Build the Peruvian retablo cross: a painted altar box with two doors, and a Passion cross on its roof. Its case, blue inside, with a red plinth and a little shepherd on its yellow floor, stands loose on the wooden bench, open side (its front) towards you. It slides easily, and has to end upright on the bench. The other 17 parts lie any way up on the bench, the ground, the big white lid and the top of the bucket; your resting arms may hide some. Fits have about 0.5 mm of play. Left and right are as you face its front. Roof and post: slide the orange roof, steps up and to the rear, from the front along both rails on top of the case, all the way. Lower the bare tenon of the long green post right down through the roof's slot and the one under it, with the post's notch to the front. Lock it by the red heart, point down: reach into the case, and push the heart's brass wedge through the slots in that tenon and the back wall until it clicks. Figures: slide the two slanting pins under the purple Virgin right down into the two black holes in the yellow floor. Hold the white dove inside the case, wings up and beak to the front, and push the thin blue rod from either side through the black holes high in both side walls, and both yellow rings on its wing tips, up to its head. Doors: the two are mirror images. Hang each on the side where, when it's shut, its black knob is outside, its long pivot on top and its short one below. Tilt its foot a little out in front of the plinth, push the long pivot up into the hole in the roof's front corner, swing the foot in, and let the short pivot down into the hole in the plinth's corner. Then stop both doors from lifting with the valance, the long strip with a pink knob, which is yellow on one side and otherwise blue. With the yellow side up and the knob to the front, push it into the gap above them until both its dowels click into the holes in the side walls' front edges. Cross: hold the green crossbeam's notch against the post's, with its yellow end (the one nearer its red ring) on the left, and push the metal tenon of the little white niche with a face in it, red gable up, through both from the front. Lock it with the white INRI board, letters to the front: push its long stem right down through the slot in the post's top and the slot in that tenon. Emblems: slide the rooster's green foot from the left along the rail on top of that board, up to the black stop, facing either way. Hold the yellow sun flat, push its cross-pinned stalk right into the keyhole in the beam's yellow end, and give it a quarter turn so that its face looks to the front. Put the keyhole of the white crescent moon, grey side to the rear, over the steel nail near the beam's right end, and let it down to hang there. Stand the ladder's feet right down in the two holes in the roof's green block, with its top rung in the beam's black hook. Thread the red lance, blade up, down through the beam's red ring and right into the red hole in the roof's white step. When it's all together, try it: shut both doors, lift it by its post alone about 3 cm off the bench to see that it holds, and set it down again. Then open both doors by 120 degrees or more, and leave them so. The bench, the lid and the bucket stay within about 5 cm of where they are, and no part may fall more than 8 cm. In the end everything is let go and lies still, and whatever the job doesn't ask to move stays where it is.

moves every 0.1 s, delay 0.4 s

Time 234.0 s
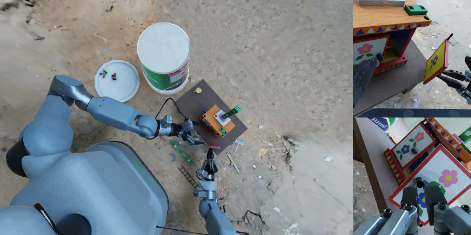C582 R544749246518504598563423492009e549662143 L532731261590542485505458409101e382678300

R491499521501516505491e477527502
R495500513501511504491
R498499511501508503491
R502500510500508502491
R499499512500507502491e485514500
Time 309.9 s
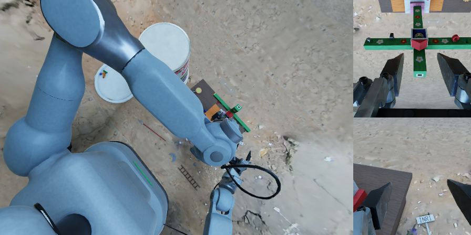C582 R588742244555544571581495441069e520672111 L545671270535587535433497574041e456574306

R509521496496499502500
R508521497497498502500
R505530498496497503500
R508537495494498503500
R506523497496499502500
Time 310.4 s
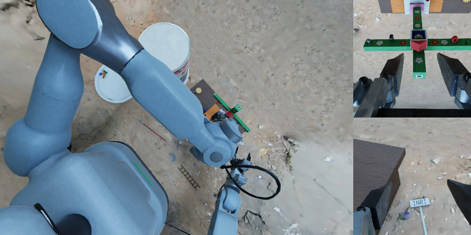C582 R592756241549553569583495445069e521674114 L545671270534587535433497574041e456572305

R506522498496498502500
R505530500495497503500
R506535498495498503500
R505523498497499502500
R505518498497499502500
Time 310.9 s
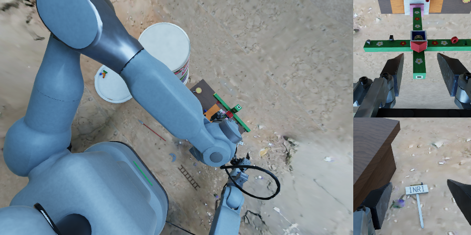C582 R594770240542560568587495450069e523677121 L545672270534587535433497574041e456572305

R504517500497498501500
R504517500497499501500
R503515499
R503511500498499501500
R502509499
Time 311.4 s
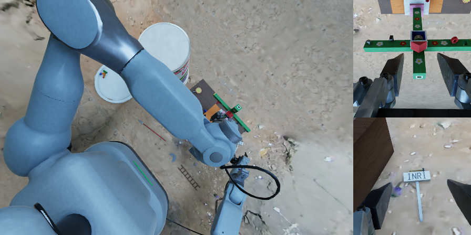C582 R595783240537567565589496454069e525681128 L545672270534587535433497574041e456572305

R503506500e498505506
R501507500499500501500
R501507500
R503507499499499501500
R502505500
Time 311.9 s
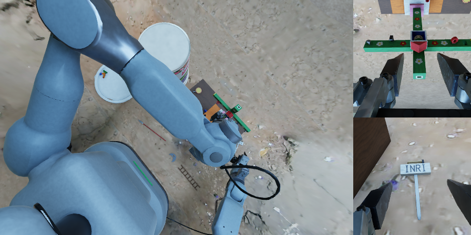C582 R596788240535569563589496455069e526682133 L545672270534587535433497574041e456572305

R503502500
hold
hold
hold
R504505510
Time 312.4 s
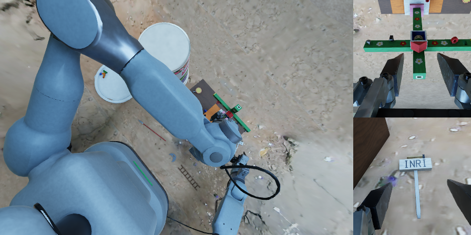C582 R596791239533570563590497456069e526684136 L545672270534587535433497574041e456572305

R506510517
R505508514
R506507508
R506508507
R505508509
R504506506
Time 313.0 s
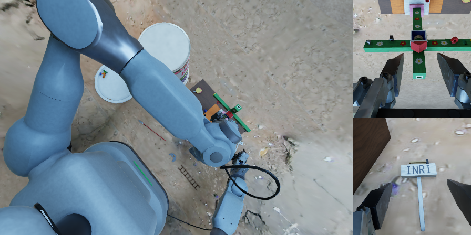C582 R597794245533570563590497456069e526685141 L545672270534587535433497574041e456572305

R504505503
R503505504
R503505504
R503505504
R503505504
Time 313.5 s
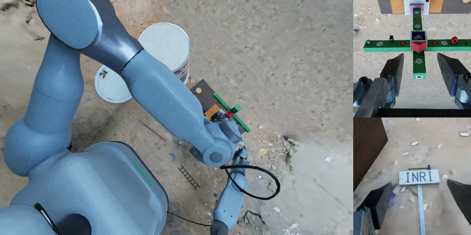C582 R599797248533570563590497456069e527687148 L545672270534587535433497574041e456572305

R502503502
hold
hold
hold
hold
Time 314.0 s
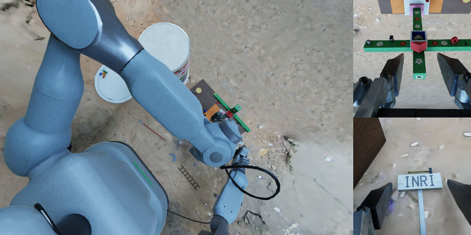C582 R600799250533570563590497456069e527687152 L545672270534587535433497574041e456572305

R501500500
R501501500
hold
R499502501
R499501501
R499501501
R500501501
R500502501
